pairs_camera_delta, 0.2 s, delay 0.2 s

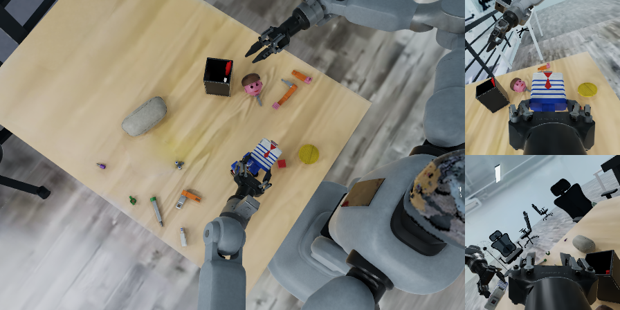R 57 -291 1188, -80 60 2, -38 -53 76, 50. L 82 19 1193, 34 -63 69, 79 60 16, 72. Camera 1356, -1 -22 -97

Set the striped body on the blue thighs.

R: position x=-6 y=-1 z=-7 rotation rx=-7.9 ry=+1.7 rz=-0.2 grip=-1 | L: position x=-15 y=-46 z=-26 rotation rx=+6.5 ry=-0.8 rz=-6.6 grip=-42
